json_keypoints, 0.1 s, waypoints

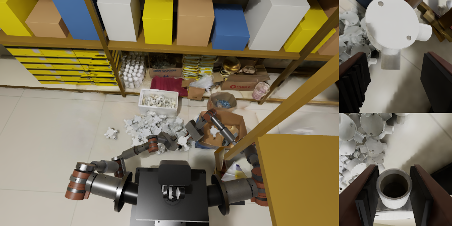R 406 -132 279, -21 38 -90, -82 -57 -5, 24. L 345 -34 316, 16 -58 -80, -80 -56 24, 43. Camera -89 23 1607, 47 0 -88, 3 -100 2
{"right": {"points": [430.5, -177.2, 387.0, 423.7, -119.3, 279.7, 387.4, -144.6, 277.6]}, "left": {"points": [324.8, 35.4, 411.8, 319.4, -51.4, 323.3, 369.7, -16.3, 308.3]}}

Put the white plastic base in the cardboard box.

{"right": {"points": [430.3, -177.4, 387.0, 413.6, -126.4, 279.2, 397.3, -137.8, 278.2]}, "left": {"points": [326.4, 36.8, 420.1, 321.8, -49.0, 330.9, 371.2, -14.6, 316.7]}}
